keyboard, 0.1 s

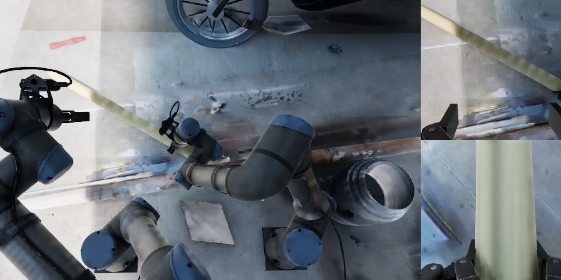R -131 1167 466, -27 95 17, 53 0 85, 52. L -398 723 375, 0 88 48, 100 -1 1, 88. Camera 1254, 3 92 39, 100 -3 0

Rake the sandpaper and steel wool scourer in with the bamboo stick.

R> x40
